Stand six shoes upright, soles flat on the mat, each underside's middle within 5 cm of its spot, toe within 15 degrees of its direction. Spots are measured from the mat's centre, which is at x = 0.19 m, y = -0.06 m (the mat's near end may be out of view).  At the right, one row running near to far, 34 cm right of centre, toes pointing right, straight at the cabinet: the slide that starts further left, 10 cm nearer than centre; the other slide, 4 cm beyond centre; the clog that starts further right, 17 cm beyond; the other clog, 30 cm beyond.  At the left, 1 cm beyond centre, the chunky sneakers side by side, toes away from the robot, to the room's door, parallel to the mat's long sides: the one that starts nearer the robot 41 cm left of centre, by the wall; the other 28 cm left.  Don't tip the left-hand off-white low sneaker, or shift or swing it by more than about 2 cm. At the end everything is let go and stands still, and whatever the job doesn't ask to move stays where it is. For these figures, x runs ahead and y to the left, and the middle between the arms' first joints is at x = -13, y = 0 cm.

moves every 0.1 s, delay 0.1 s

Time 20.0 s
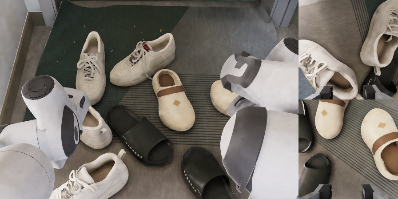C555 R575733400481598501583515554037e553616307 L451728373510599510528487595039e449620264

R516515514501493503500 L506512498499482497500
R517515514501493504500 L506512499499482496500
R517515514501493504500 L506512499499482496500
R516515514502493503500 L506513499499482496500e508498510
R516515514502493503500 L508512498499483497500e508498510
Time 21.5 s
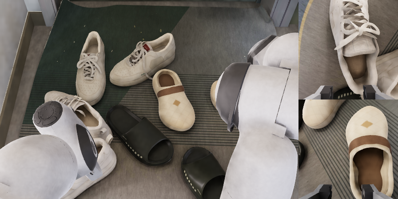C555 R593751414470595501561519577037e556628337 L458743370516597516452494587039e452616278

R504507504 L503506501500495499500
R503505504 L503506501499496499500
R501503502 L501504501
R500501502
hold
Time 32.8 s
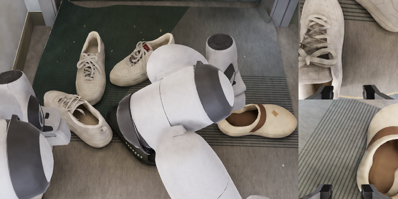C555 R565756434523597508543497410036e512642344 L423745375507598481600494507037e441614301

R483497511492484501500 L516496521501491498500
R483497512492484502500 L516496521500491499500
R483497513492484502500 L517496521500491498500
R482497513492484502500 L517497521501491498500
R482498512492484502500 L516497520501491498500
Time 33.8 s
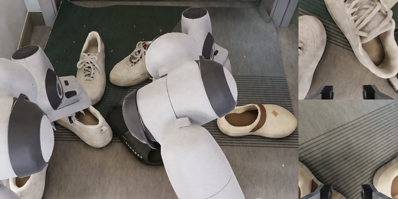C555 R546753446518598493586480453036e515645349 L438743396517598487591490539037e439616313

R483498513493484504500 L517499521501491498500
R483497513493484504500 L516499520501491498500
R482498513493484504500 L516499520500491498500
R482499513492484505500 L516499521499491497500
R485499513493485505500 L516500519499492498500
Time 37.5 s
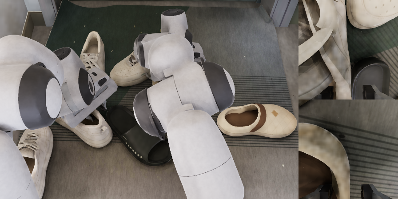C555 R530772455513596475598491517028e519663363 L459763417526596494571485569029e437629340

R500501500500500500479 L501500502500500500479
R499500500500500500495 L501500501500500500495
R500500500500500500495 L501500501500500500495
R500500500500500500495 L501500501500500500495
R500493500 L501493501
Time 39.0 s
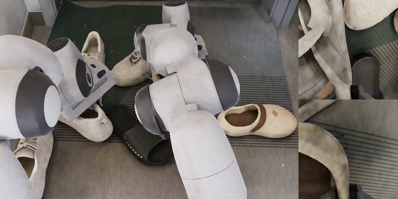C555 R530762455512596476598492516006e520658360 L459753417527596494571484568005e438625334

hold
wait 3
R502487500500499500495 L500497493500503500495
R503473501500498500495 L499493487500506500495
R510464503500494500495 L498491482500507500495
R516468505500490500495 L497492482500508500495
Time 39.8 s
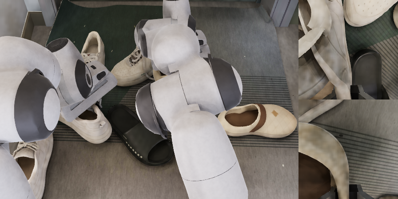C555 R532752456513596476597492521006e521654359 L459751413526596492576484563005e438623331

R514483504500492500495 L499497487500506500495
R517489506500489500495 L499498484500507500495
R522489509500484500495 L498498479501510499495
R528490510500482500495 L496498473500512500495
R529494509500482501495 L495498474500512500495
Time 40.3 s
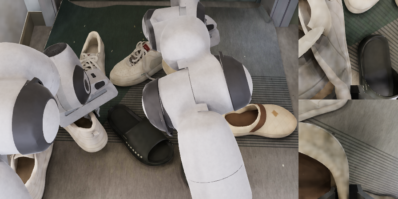C555 R542745459519596480590491542006e525651358 L458750404525596488585484550005e440620324

R526499508501482501495 L496498476500512500495
R525500507501482500495 L495498476500511500495
R527500506500482500495 L494499475500511500495
R526500506500482501495 L495499475500512500495
R527502505500482501495 L495500476501512500495
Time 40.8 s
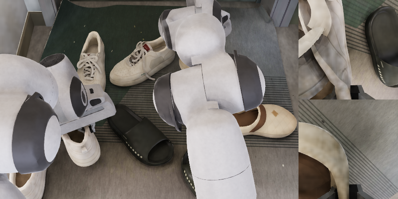C555 R558743463524596488569492572006e531649358 L455749390521596482595484527005e442617315

R527502504501482500495 L494499476501512500495
R526503503501482500495 L493500476500512500495
R526504502501482501495 L493500476500513500495
R528508501500482501495 L492501477500513500495
R529511501500482500495 L492502476500512500495
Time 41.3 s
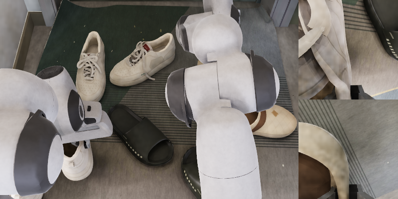C555 R572745465527596497541492591006e538649359 L452750377516596478599484504005e444615307

R525518501501484500495 L492504476500512500495
R521523501501485501495 L492505478501512500495
R516529501501489501495 L493509481501511500495
R512531501501493500495 L493512482501511500495
R506530501500495500495 L496514488500507499495
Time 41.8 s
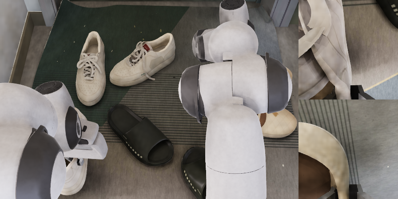C555 R583755464526596503520492598006e543651361 L448753366511596475597485484005e446615302

R502526501 L498513494500503499495
R502519502 L499512499500502500495
R501515503 L499510500
R500513502 L499508499
R500511502 L499506500501501500495
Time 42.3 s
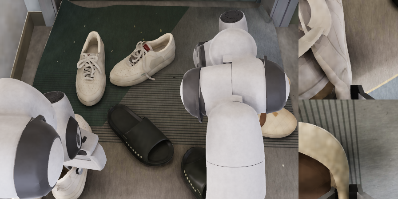C555 R584767464526596503516492598006e545657364 L447759363510596474596484478005e444615307

R500509502 L499505500
R500508502 L500505500
R500508502 L500505500
R500508501 L500506501
R500508501 L500506501
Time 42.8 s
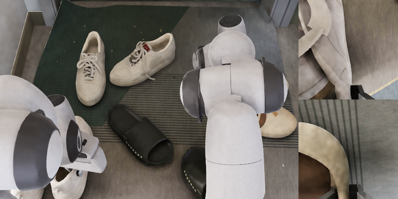C555 R584771464527596503516492598006e545659366 L447762363509596475596485477005e443616310

R500506502 L500504501
R500503502501499500525 L500501501500500500525
R500502501501499500525 L499500501500500500525
R500502501501500500521 L499500501500500500521
R500502500
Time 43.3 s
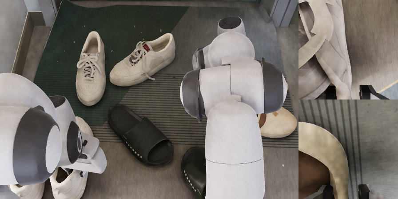C555 R584772465527596504516491598030e545660366 L447763363509596475596485477030e443616312

hold
hold
hold
hold
hold
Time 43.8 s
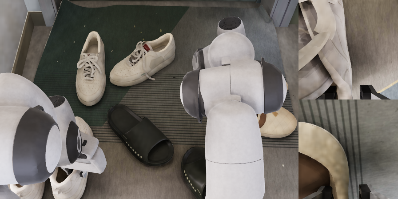C555 R584772465527596504516491598031e545659366 L447763363509596475596485477030e443616309

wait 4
R498491500 L499486504
R495482499 L497471508
R494473497 L506465507500498500508
R494471494 L517472503501497500508
R496471493499501501507 L530488499501496501506
R497469491499501502507 L534495498502495502500
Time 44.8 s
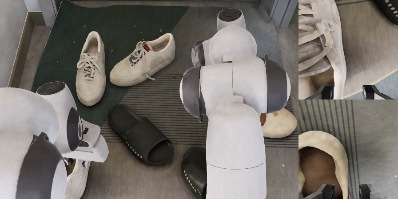C555 R582762464526596505516491598032e545653362 L451751366510597476597485479037e447614298

R499468489499501502505 L535498497502495502500
R501469486499501503500 L534498497502495502500
R503471485500502503500 L533498496502495502500
R503470486500502504500 L534499497502494502500
R502469486499501504500 L534499497502494501500
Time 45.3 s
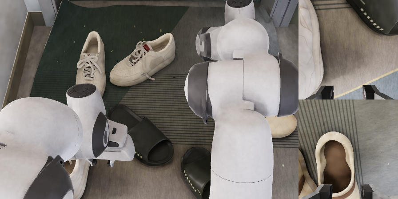C555 R582746458522597504520492598036e546642354 L469749365508598480599489488037e450614295

R501470486499502503500 L534499497502495501500
R502470486500502503500 L534500498502495501500
R502471485500502503500 L534500497502495502500
R503470485499502504500 L535500498502495502500
R503470486499502504500 L534500498502495502500
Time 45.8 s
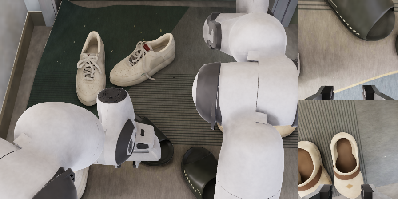C555 R584728451516599503524493597036e548631343 L489749363507598484600493498037e453615296

R503471486499501504500 L534501498502495501500
R502471485500501503500 L533501497502495501500
R502471485500502503500 L533501497502495502500
R502470486499502504500 L534500497502495502500
R503471486499502504500 L534500498502495501500
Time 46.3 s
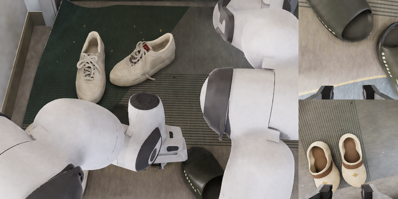C555 R586712444510599502528495596036e550625333 L507749362506599488600495507037e455616302

R504471487499502504500 L534501498502494501500
R503471486499502503500 L533501498502494502500
R502470486499501503500 L534501498502495502500
R502470486500501504500 L534501498502495501500
R503470486499502504500 L534501497502495501500
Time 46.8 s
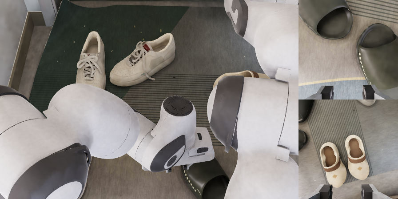C555 R587698438506600501531497595036e551621325 L523749361505600492599497516037e457618311

R504473487499502503500 L534501497502495501500
R502475489499501503500 L534500498502495501500
R501478489500501503500 L533501498502495501500
R502479489499501503500 L533501498502495502500
R501488494 L534501498502495502500
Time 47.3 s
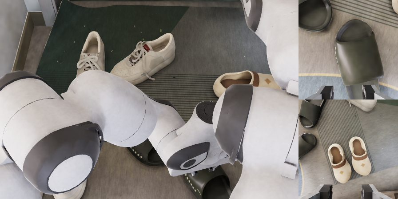C555 R589685432501600500534499594036e552618318 L541749359504600495597497525037e461622322

R499497499 L533501499502495501500
R499502501 L519501500502497501500
L515502500501498501500
L515500500501497500500
L520501498501497500500
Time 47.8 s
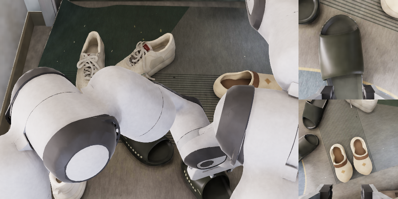C555 R589683431500600500534500594036e552618318 L555750359503600498595498532037e467626328

L514501498
L507500500
L506500501501499500500
L506502500
L509503498501499500500
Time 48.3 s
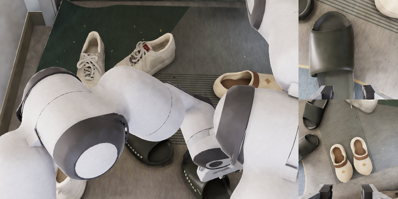C555 R589683431500600500534501594036e552618318 L560751358502600500594498534037e470629329

L508502499
L507501500500498500500
L507502500
L505501500
hold
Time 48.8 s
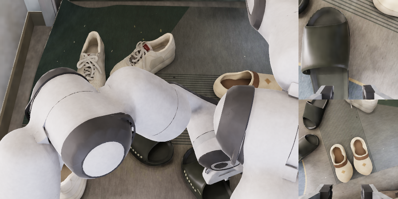C555 R589683431500600500534501594036e552618318 L563752358502600500593498536037e472630331

hold
hold
hold
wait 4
L499508500
L499516501501500501500
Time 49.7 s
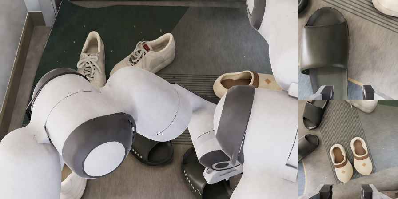C555 R589683431500600500534501594036e552618318 L563752358502600500593498536037e473631331

L501526502
L503529502
L502527502
L501524502
L502518502
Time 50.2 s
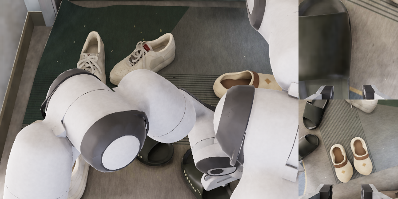C555 R589683431500600500534501594036e552618318 L562766358501600501593499536037e478637336

L503516501
L502512501
L501510501
L501505502500500500463
L501502502500500500463
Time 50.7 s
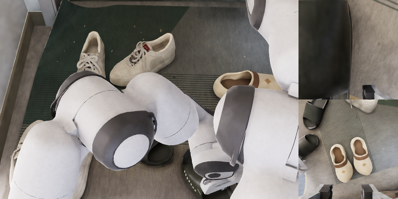C555 R589683431500600500534501594036e552618318 L563771358501600501593499536021e481640338

L501501501500500500479
hold
L501501501500500500495
L501501501500500500495
L501494500
L500487500
L500475500
L499468499
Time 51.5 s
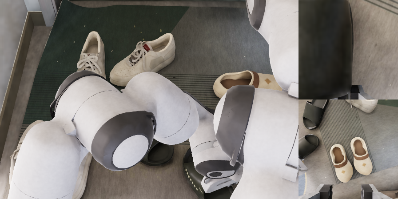C555 R589683431500600500534501594036e552618318 L564768359501600501593498536005e480639337

L498479499
L498494499
L499504499
hold
L500498501
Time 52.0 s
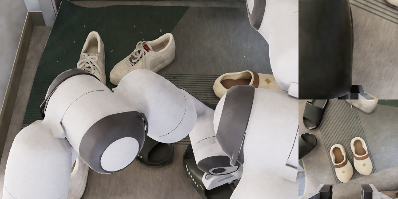C555 R589683431500600500534501594036e552618318 L563762358501600500593499536005e477635335

L500498500
hold
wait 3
L504495500500506500495
L509491499500511500495
L513491500500515500495
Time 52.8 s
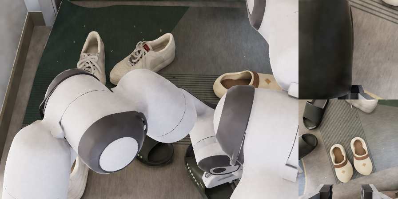C555 R589683431500600500534501594036e552618318 L564761358501600501595498530005e477635335

L515494500500518500495
L515499500500519500495
L514500501500519500495
L513500501500518500495
L513500501499518500495
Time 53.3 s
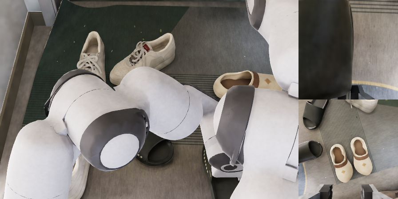C555 R589683431500600500534501594036e552618318 L571758358502600501600498496005e478637337

L512500501499519501495
L512500502500519500495
L511500503500518500495
L510501502500518500495
L510502503500519500495
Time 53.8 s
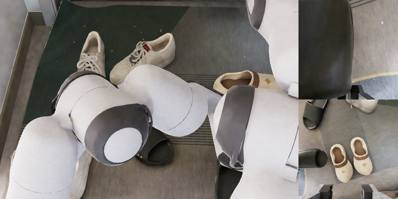C555 R589683431500600500534501594036e552618318 L577757358502600500592498461005e479641340

L511501504500519500495
L509501505500518501495
L509500505500518500495
L509501505500519500495
L508501506499519500495
